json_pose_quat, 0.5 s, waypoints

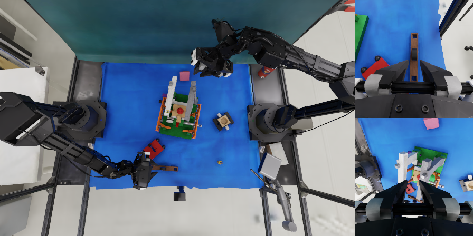R 135 -73 284, 1 43 -90, -6 -90 -43, 25. L -237 96 68, -5 -70 -71, -100 6 1, 24. Camera -147 15 801, 21 -2 -98, 2 -100 2
{"right": {"position": [0.135, -0.073, 0.284], "rotation": [0.223, -0.974, 0.029, 0.002], "gripper": 0.025}, "left": {"position": [-0.237, 0.096, 0.068], "rotation": [0.280, 0.636, -0.671, 0.258], "gripper": 0.024}}

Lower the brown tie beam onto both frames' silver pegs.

{"right": {"gripper": 0.026}, "left": {"position": [-0.239, 0.067, 0.038], "gripper": 0.032}}
